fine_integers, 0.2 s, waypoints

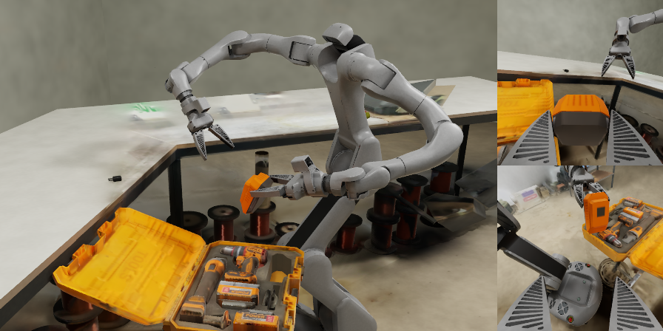R 426 -132 1124, -33 59 -73, 93 33 -15, 118. L 371 182 1095, 60 -76 -24, -75 -64 16, 100. Camera 962 1690 1760, -32 -88 -34, -94 34 0
42598,-13194,112365,-14611,-19447,-3903,11795,37053,18213,109534,19369,-7542,14004,9986

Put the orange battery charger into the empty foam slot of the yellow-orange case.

43079,-13287,112605,-14691,-19556,-4011,12000,35803,23562,108401,21546,-7289,13218,7958
